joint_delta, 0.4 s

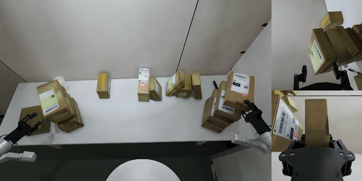R joints 65 125 -76 -115 5 -23 -6, 406 -471 359, 96 24 -12, 11 3 99, 43. L joints 56 56 -83 -97 -12 -48 -57, 340 513 342, 85 -41 -34, -30 14 -94, 60. Camera 105 -3 1030, 50 5 -87, 2 -100 -4

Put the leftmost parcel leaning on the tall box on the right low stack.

R500496476497484505476457 L500500500500500500500501
